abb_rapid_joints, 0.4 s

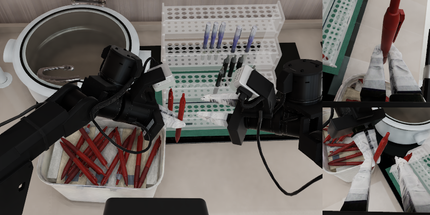R joints 22 90 -79 14 38 -23, 340 -95 292, 38 84 -38, 91 -41 0, 34. L joints -39 118 -113 34 -34 16, 347 -47 224, 9 -83 -56, -93 -26 24, 9. Camera -1 -4 854, 52 -1 -86, 0 -100 2
T_ROB_R: MoveAbsJ [21.8,89.6,-79.3,13.8,38.4,-22.7], vmax, fine, tool0;
T_ROB_R: g_MoveTo 33.8;
T_ROB_L: MoveAbsJ [-38.5,118.1,-112.8,34.3,-34.4,15.9], vmax, fine, tool0;
T_ROB_L: g_MoveTo 9.0;

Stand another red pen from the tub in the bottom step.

T_ROB_R: g_MoveTo 33.9;
T_ROB_L: MoveAbsJ [-38.0,120.0,-112.7,29.0,-37.3,32.5], vmax, fine, tool0;
T_ROB_L: g_MoveTo 0.0;
